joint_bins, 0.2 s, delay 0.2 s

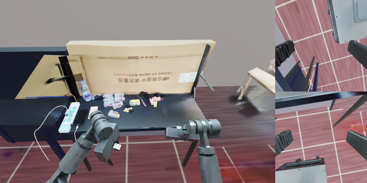R joints 116 -103 -85 -100 -31 101 9, 524 -241 87, 42 -6 -91, -13 -99 0, 96. L joints 56 106 -60 -87 -10 123 49, 423 124 86, -4 -16 -99, -97 26 0, 96. Torso joints 34. Base. Camera 57 1 806, 80 0 -61, 0 -100 1

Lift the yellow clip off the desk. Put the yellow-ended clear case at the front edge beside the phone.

128 128 128 128 128 128 128 255 128 128 128 128 128 128 128 255 128 136 130 128
